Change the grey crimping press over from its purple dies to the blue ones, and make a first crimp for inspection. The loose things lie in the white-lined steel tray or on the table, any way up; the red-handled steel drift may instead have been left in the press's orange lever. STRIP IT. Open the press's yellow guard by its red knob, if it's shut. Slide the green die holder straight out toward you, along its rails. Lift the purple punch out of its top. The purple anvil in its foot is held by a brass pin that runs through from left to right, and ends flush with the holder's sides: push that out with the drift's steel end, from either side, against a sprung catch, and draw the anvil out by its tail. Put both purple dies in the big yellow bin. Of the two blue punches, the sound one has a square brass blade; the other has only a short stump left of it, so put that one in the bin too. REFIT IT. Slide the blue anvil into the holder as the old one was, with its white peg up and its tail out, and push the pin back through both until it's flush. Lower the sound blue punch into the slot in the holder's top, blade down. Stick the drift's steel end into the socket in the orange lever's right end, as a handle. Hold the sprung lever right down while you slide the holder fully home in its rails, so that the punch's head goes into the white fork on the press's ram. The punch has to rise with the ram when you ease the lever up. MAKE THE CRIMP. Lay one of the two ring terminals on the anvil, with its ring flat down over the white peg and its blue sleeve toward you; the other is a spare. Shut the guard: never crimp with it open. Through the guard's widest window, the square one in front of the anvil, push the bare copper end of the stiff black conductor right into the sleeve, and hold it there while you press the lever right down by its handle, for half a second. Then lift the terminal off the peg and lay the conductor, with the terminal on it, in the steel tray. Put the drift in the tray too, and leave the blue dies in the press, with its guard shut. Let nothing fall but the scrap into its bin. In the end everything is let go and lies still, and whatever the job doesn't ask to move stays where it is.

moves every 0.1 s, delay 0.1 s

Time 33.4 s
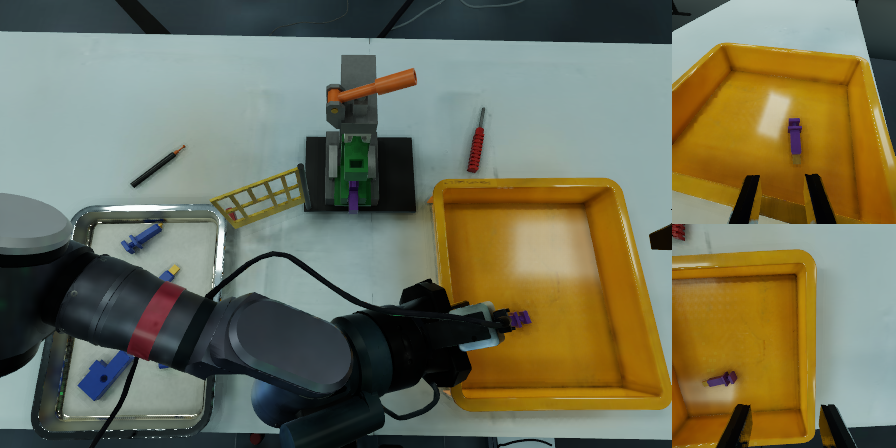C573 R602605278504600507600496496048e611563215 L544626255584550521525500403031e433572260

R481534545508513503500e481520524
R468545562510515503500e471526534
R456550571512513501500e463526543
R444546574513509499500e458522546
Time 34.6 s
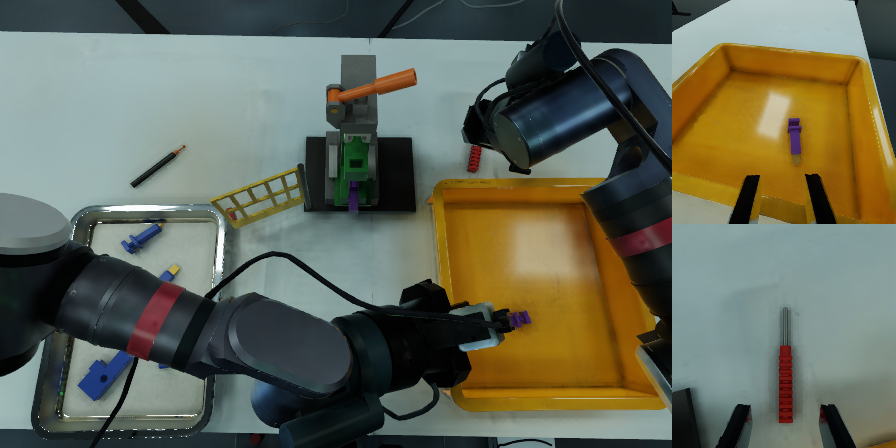C573 R564634331511590542597500474048e582577245 L544626255584550521525500403031e433572260

hold
R500506501500500500484
R500512502500500500484
R499510502500500500490
R499510502
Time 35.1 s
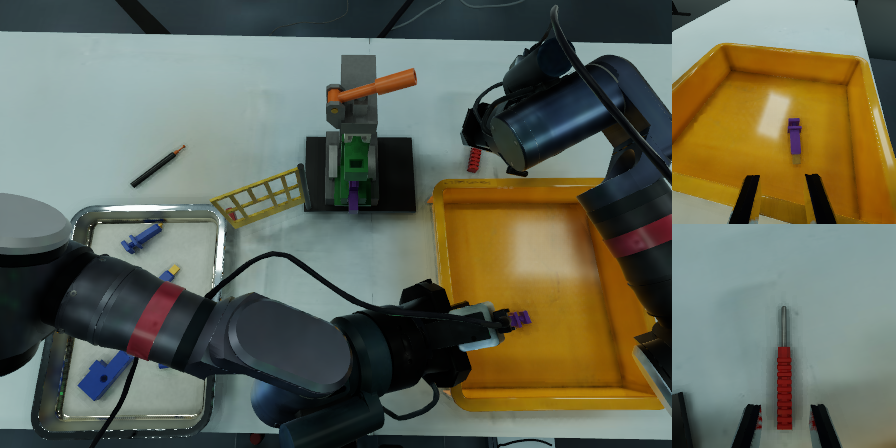C573 R564637331511590542596500474033e582577245 L544626255584550521525500403031e433572260

R500512503
R500511501
R499510502
R499512503
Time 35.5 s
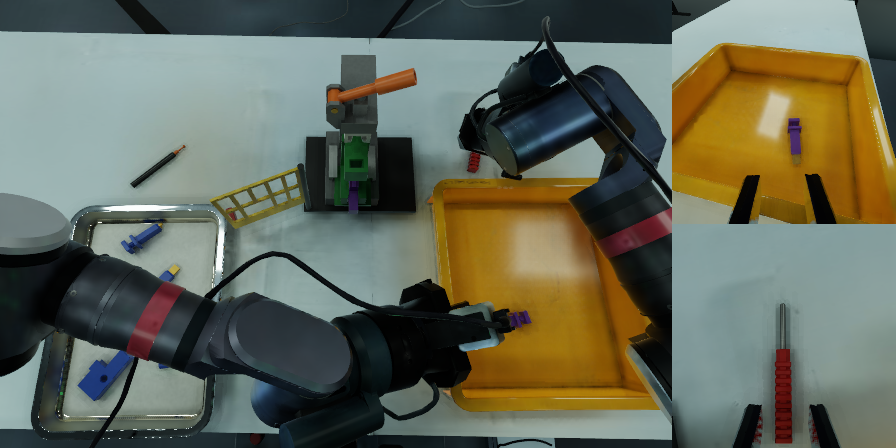C573 R565641332511590542596500474032e580577246 L544626255584550521525500403031e433572260

R499511502
R499509502
R499509503
R499509502
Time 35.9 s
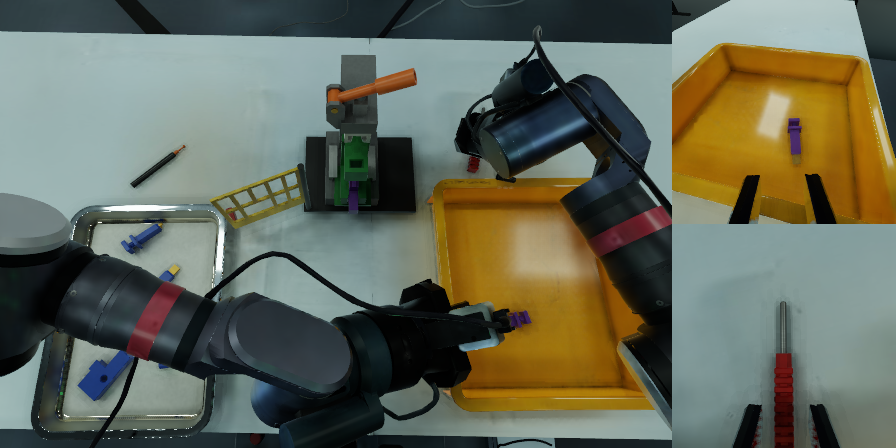C573 R565646333511590542596500474032e579577247 L544626255584550521525500403031e433572260

R499507502
R499506502
R499506502
R499506502
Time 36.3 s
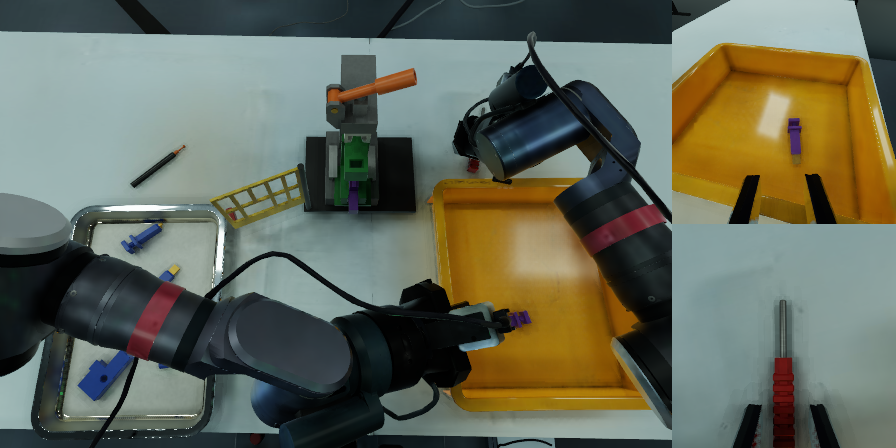C573 R565649333511590542596500474032e578577248 L544626255584550521525500403031e433572260

R499505502
R499504502
R499505501
R499504502
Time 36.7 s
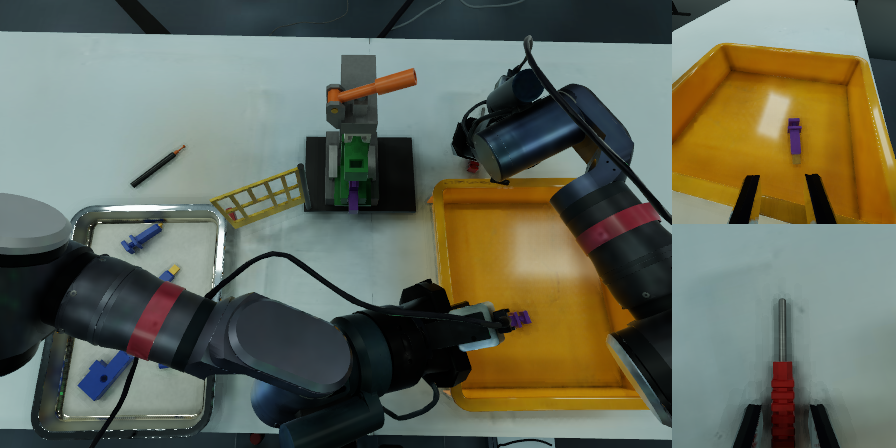C573 R565651334511590542596500474032e577577248 L544626255584550521525500403031e433572260

R499503501
R498501501500499500467
R498501500500500500467
R498501500500500500481
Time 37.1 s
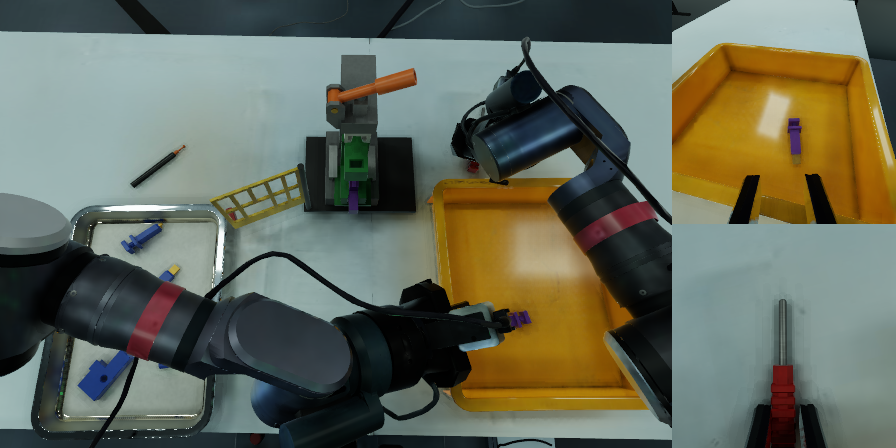C573 R565652335512590542597500474017e576577249 L544626255584550521525500403031e433572260

R499501500500500500485
R499501499500500500485
R499501499500500500485
R499495499
R499489499
R500487501
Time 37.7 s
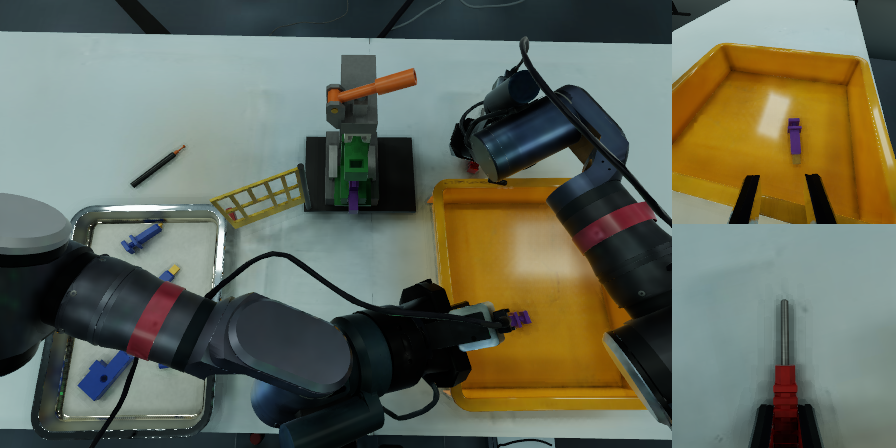C573 R564651334511590542597500474016e576577249 L544626255584550521525500403031e433572260

R503492502
R504497501
R504499501
R503498501
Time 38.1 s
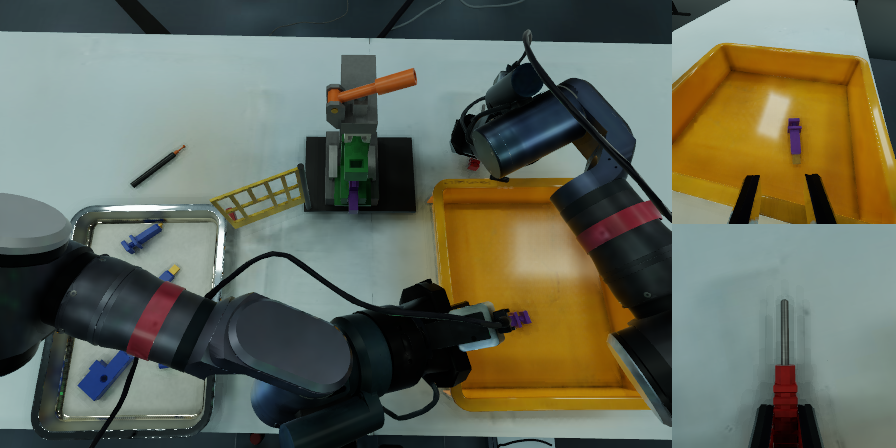C573 R564648334511590542597500474016e577577248 L544626255584550521525500403031e433572260

R503498501
R503498501
R502499501
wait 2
R500500506
R501500512
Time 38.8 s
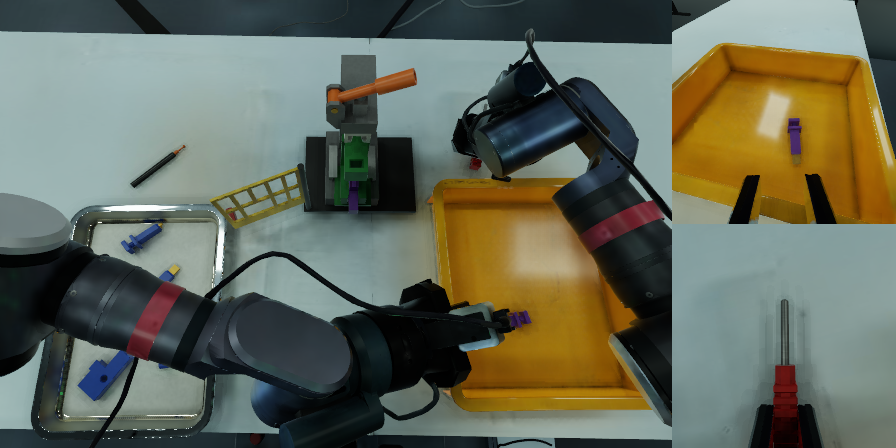C573 R565648335512590542596500474016e577577249 L544626255584550521525500403031e433572260

R499499510
R497500510
R497502512
R497500510
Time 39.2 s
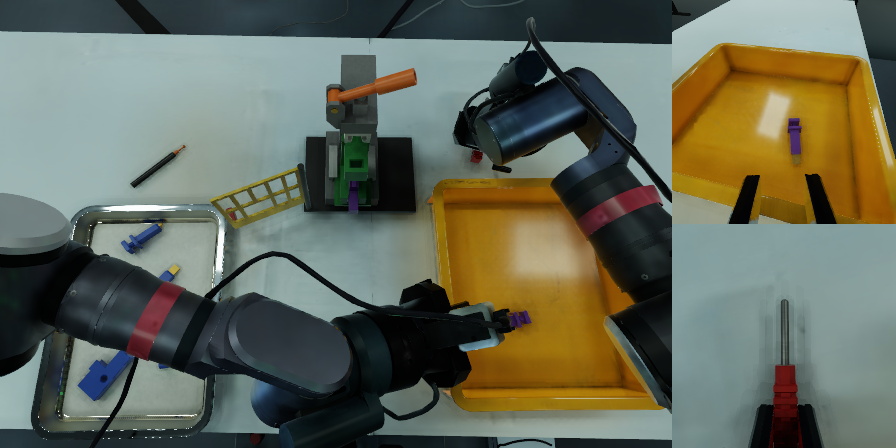C573 R566649339512590542596499473016e575575252 L544626255584550521525500403031e433572260

R497500510
R498501512
R497499510
R497502507
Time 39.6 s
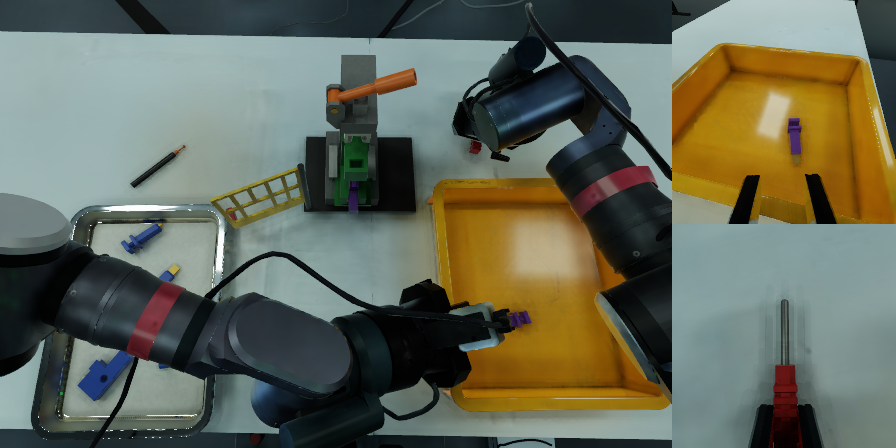C573 R566649343512590542596500473016e573573257 L544626255584550521525500403031e433572260

R497506507
R497507506
R497508503
R497506500
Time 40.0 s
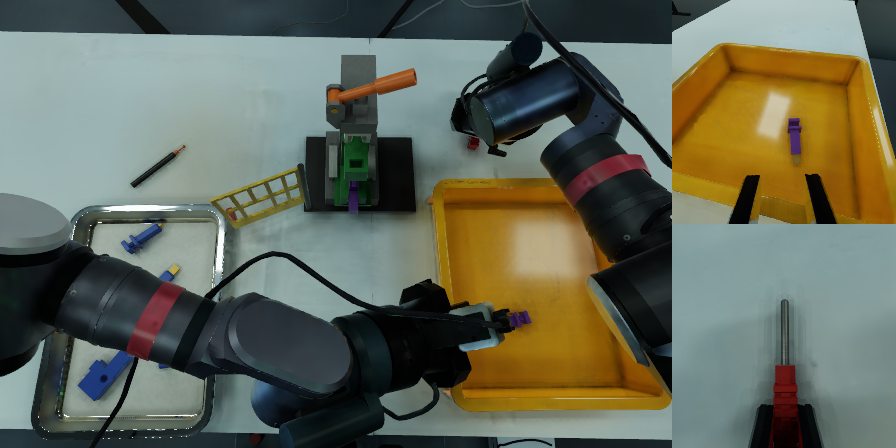C573 R566651345512590542596500473016e570571260 L544626255584550521525500403031e433572260

R497502500
R497501500500499500514
R497501499500499500511
R497501499500499500509
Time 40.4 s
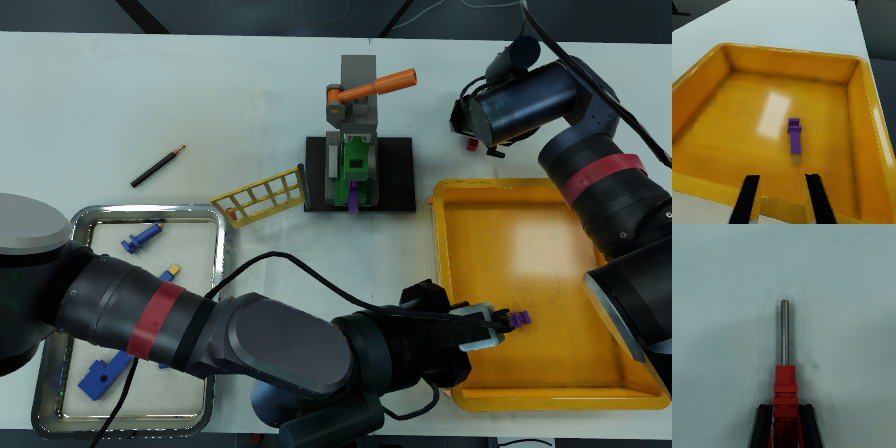C573 R566652346512590543596500473021e569571260 L544626255584550521525500403031e433572260

R497501499
R498501499
hold
R499499498505500499500
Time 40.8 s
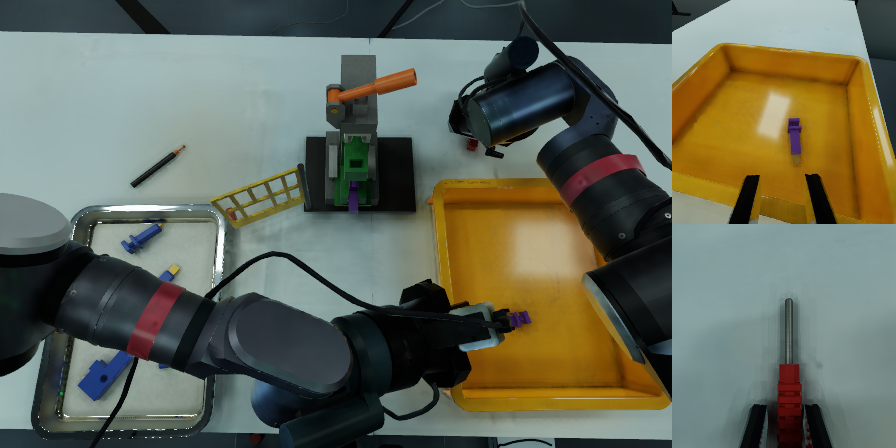C573 R565652346512590543597500474025e569571259 L544626255584550521525500403031e433572260

R499498497510500497500
R501500495512500496500
R501500495513500496500
R499501495513499497500
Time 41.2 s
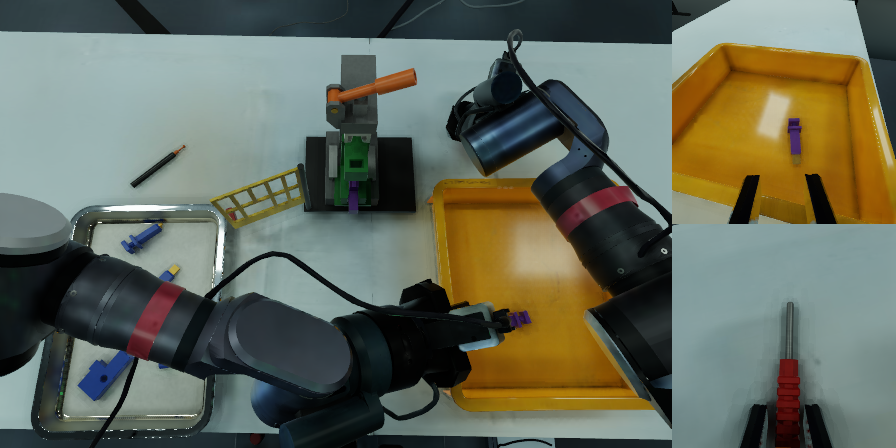C573 R565651345515582555596500473025e571576253 L544626255584550521525500403031e433572260

R497502494513499497500
R499501496507500498474
R499502498502500500474
R501501500500500500485
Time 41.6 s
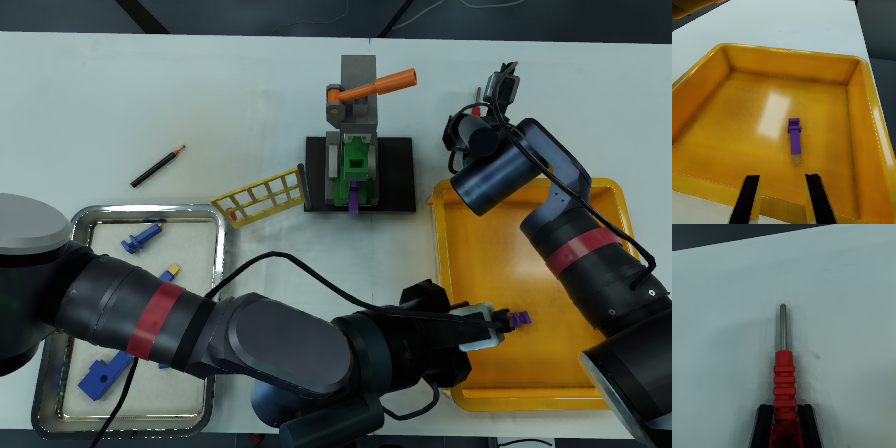C573 R564651343517573566597500474016e572580246 L544626255584550521525500403031e433572260

R501501499500500500485
R501501499499501500485
R501495499
R501489499
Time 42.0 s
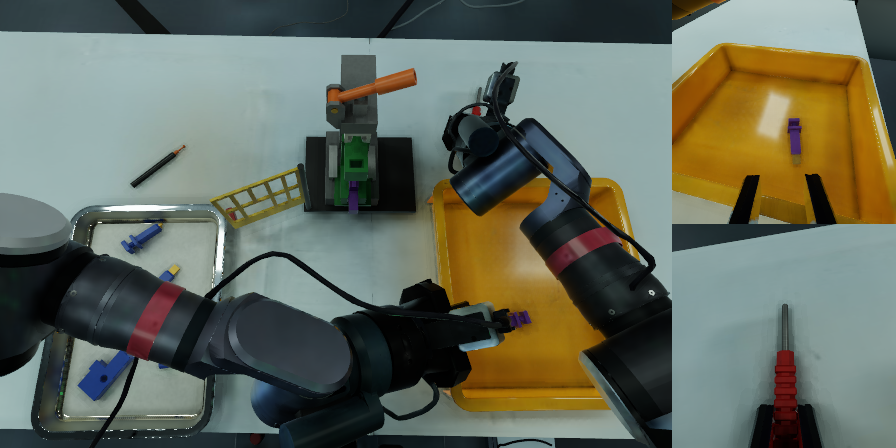C573 R564651343518573566597500474016e572580245 L544626255584550521525500403031e433572260

R502488501
R503487502501499500490
R502485501
R502487501
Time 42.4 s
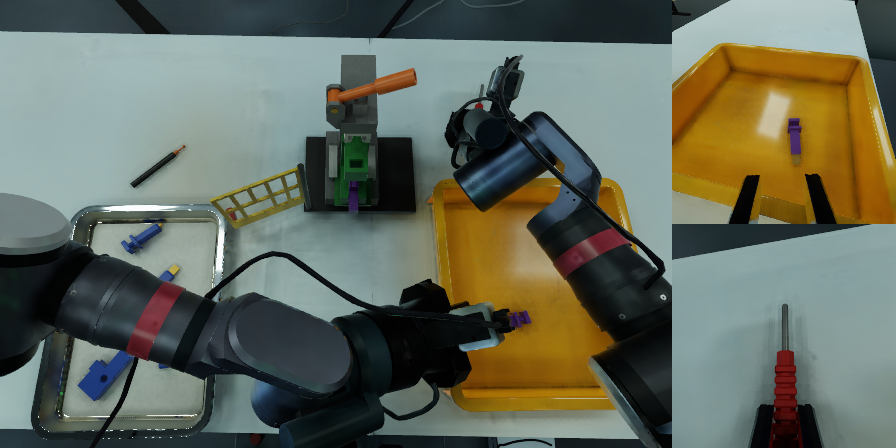C573 R564647343517574565597500475016e574580244 L544626255584550521525500403031e433572260

R502488500501497500490
R503486498501494500490
R504488499500495499490
R503488498500495499490
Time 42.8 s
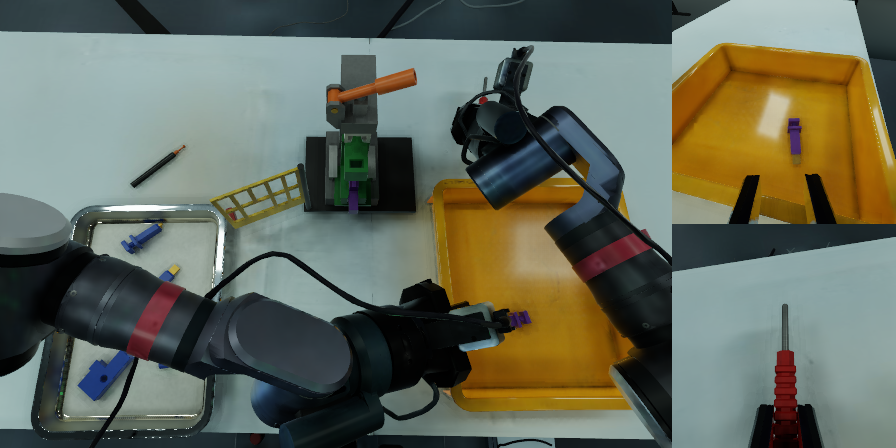C573 R564642342514573566598500479016e579579242 L544626255584550521525500403031e433572260

R502486498501493500490
R503489498501494500490
R503489498500493500490
R501486497500492500490
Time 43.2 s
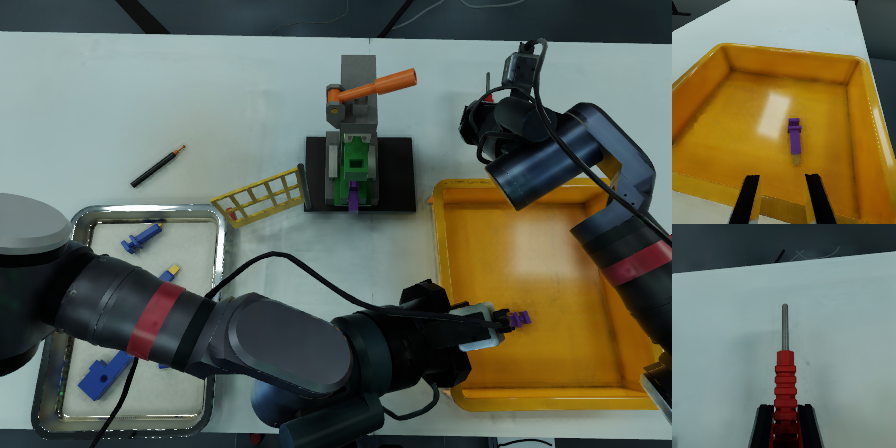C573 R565638341508574567599500488016e584578240 L544626255584550521525500403031e433572260

R503487498501494499490
R501495499
hold
Re504497502
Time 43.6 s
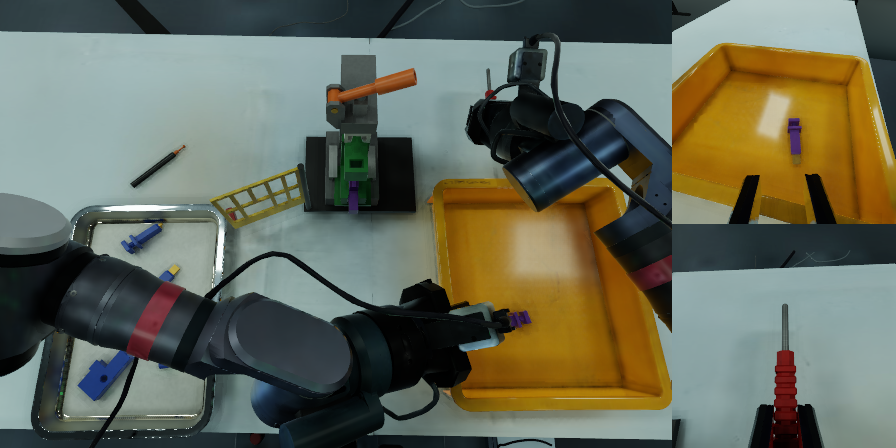C573 R565635340504573568600500494016e589576240 L544626255584550521525500403031e433572260

Re504497502
R501497502
R500498502
R500498501
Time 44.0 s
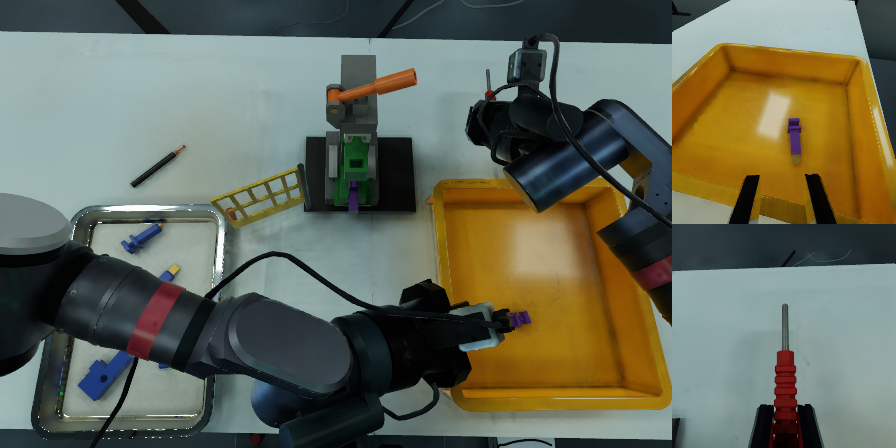C573 R565635340504573568600500495016e589576240 L544626255584550521525500403031e433572260

hold
hold
hold
hold
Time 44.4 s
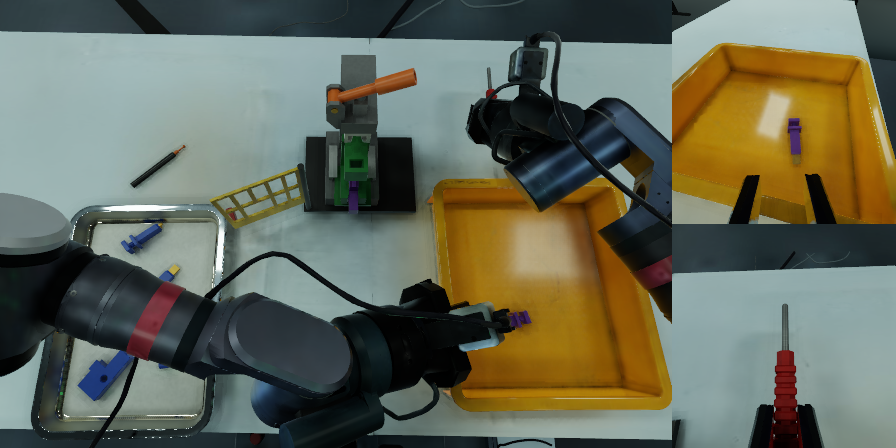C573 R565634340504573568600500495016e589575240 L544626255584550521525500403031e434572260

L501500504500498500500e501501499
L501502515500491500500e503505495
L499504530500482500500e506510489
L495506541499474500500e508514483
L487508548499468500500e510517478
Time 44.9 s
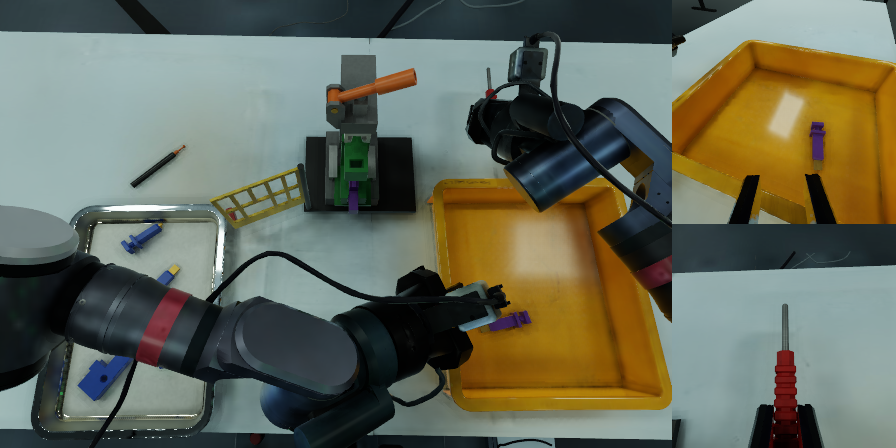C573 R565634340504573568600500495016e589575240 L543627264579550536542500409031e435575257

L477510550498463500500e512518474
L465512547497459500500e513518471
L455513540497458500500e513516470
L449514529497460501500e513514471
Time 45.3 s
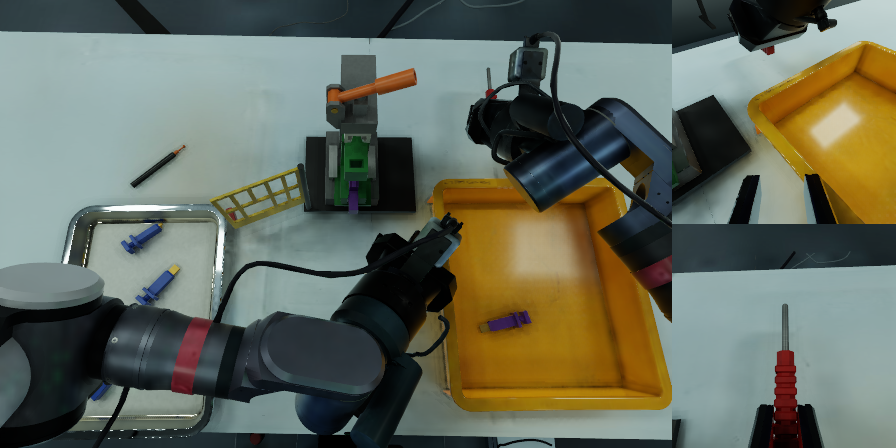C573 R565634340504573568600500495016e589575240 L531631284548552571583498445031e439582247

L448514519498463502500e512511473
L452512509498469502500e511509477
L462509502499476502500e508506482
L476506500499485501500e505503489
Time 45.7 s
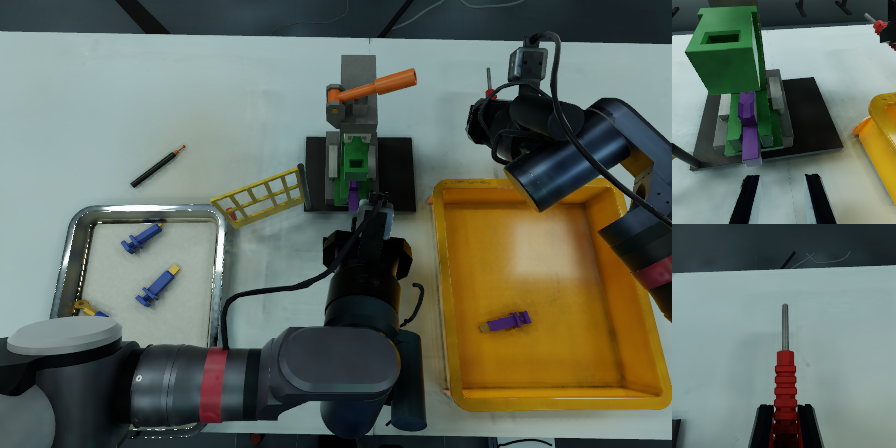C573 R565634340504573568600500495016e589575240 L511636292508554584600500491031e443586237

L492502499499494500500e502501496
hold
hold
hold
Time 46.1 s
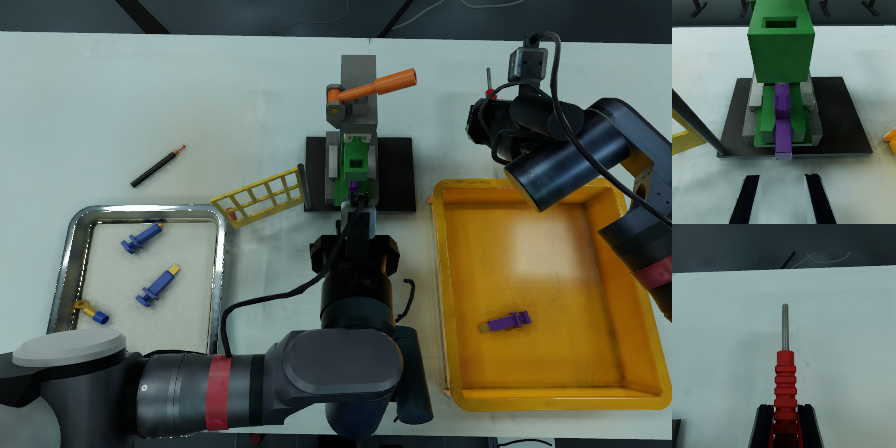C573 R565634340504573568600500495016e589575240 L507637291500555584600500500031e444587235

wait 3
L500503506
L500505511
L500504512
L501503511
L501503512
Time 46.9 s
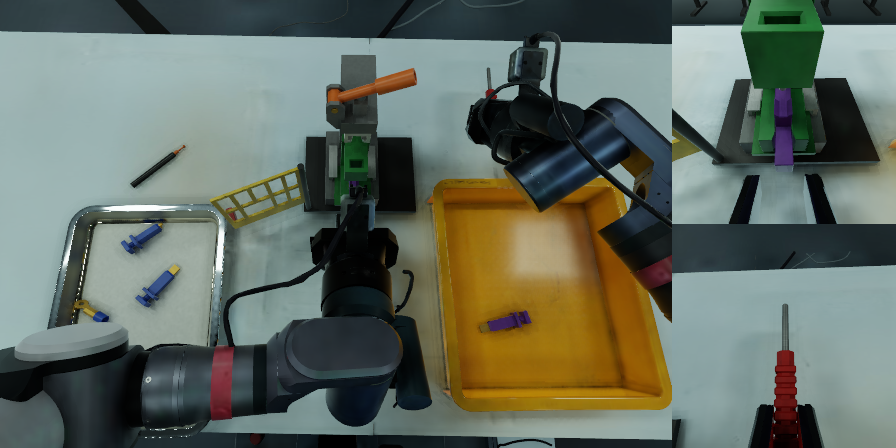C573 R565634340504573568600500495016e589575240 L506639295500555584600500500031e445586236

L501502510
L501502509
L501502509e502496511
L500501507e502496511
